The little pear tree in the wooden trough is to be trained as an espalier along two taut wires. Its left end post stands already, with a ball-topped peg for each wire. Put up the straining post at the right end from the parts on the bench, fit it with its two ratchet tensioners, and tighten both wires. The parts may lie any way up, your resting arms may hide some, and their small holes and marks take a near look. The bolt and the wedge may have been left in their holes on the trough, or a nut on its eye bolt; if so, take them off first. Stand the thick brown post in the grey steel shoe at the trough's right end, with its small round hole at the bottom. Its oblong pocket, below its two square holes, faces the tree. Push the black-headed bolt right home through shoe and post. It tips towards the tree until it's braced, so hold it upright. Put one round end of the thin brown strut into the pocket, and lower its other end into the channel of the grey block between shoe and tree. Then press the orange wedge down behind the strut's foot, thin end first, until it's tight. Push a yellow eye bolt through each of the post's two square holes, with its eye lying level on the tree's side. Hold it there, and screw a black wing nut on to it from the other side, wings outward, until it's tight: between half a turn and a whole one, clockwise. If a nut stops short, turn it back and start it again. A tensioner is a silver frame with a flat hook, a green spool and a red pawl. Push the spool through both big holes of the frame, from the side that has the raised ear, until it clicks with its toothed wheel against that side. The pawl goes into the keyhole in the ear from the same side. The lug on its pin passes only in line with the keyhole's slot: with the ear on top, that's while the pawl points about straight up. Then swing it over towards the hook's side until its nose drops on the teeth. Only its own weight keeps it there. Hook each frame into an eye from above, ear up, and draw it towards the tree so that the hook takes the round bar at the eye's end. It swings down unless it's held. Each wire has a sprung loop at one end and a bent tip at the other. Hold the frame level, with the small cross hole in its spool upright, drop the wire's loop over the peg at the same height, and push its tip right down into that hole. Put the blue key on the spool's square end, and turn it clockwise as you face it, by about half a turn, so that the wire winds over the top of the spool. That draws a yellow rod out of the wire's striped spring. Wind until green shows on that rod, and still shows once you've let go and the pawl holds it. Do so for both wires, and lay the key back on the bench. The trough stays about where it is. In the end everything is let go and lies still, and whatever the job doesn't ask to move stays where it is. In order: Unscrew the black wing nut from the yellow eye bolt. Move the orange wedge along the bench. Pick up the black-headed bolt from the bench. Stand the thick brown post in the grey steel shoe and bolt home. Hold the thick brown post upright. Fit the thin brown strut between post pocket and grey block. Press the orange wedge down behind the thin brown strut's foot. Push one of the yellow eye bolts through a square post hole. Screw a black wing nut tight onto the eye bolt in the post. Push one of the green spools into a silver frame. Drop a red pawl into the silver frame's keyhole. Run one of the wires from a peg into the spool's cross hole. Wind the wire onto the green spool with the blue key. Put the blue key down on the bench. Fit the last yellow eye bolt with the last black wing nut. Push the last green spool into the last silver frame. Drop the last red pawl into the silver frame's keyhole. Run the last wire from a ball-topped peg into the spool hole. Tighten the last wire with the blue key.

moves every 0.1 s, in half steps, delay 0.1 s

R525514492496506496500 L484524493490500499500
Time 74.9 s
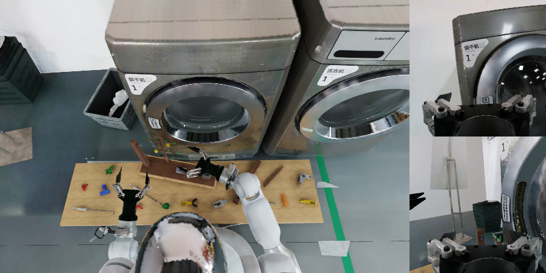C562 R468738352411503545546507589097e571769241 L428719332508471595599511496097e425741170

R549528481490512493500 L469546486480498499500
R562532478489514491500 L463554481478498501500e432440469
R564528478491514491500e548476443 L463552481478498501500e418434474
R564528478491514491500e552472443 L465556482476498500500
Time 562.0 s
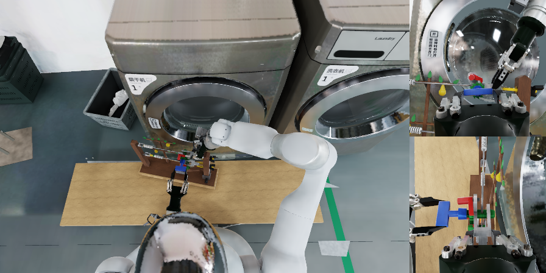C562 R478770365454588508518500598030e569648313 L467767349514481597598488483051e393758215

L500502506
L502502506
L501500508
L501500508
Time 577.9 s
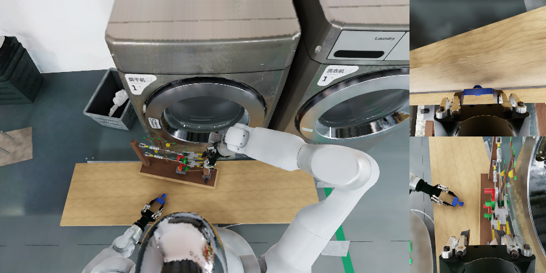C562 R491753350453588508518500598045e579630295 L430841328546537581413503548052e375744214

L500498500500502502513
L500496502502500500511
hold
hold
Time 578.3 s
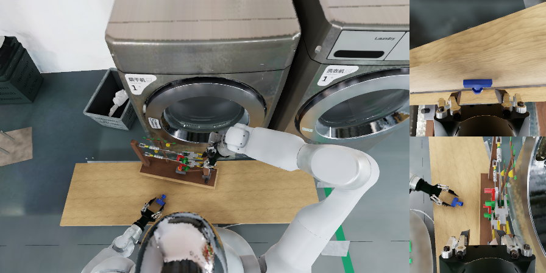C562 R491753350453588508518500598045e579630295 L430841328546537580413503549063e374743214

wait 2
L490486495
L482472493
L479456491
L481450489
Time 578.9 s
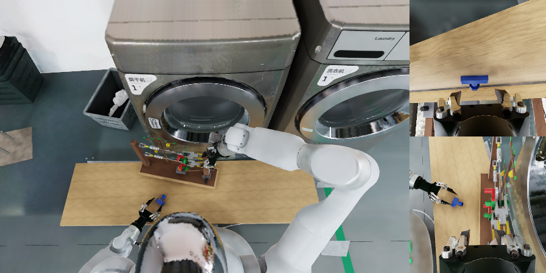C562 R491753350453588508518500598045e579630295 L427837327546538580413502549063e372740213

L477442486
L475436486e472446476
L473432486e474444474
L473434484
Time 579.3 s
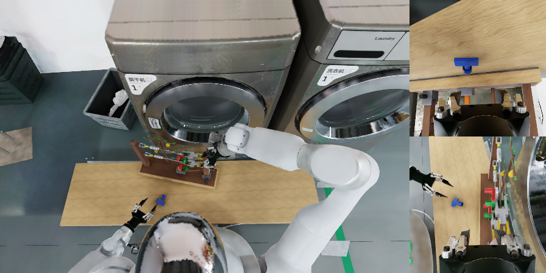C562 R491753350453588508518500598045e579630295 L420825324546538581412503548063e364727210

L475436486
L477438486
L485454491e489460483
L492470493e502482474
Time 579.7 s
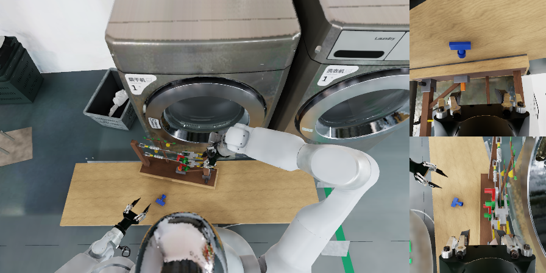C562 R491753350453588508518500598045e579630295 L415813321546538580413502549063e359716208

L498484496
L502492500
hold
hold
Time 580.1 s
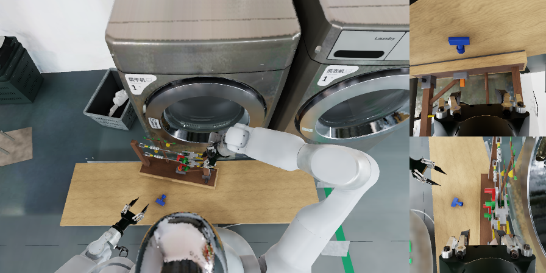C562 R491753350453588508518500598045e579630295 L414812321546537581413502549063e359714206

hold
hold
hold
hold
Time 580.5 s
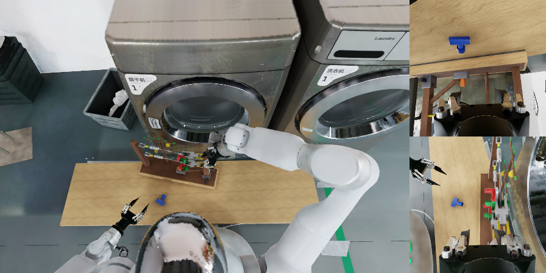C562 R491753350453588508518500598045e579630295 L414811321546537581413503549063e359714206

hold
hold
hold
hold
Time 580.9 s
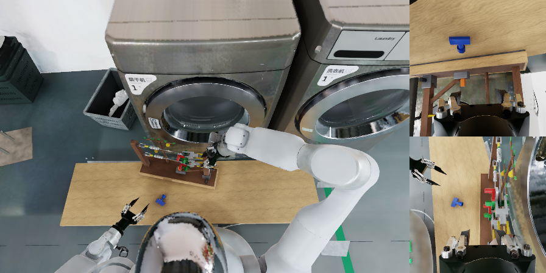C562 R491753350453588508518500598045e579630295 L414811321546537581413503549063e359714206

hold
hold
hold
hold
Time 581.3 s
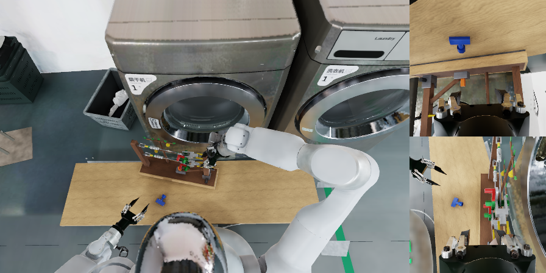C562 R491753350453588508518500598045e579630295 L414811321546537581413503549063e359714206

done
